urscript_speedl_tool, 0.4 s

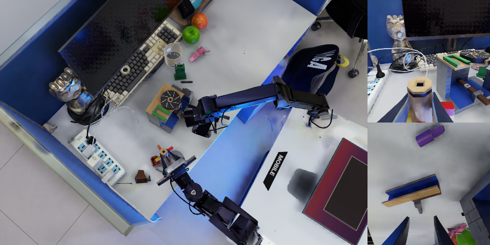R 101 1269 411, 5 92 39, -95 -7 30, 29. L -71 1180 211, -59 -3 81, 81 2 59, 26. Camera 1332, 0 96 27, 100 0 0

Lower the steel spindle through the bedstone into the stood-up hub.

speedl(in_tool([-0.003, 0.004, 0.022, 0.01, -0.03, -0.07]), a=5) # right
rq_move(168) # right
speedl(in_tool([0.000, -0.001, 0.000, 0.00, 0.00, 0.00]), a=5) # left
rq_move(220) # left
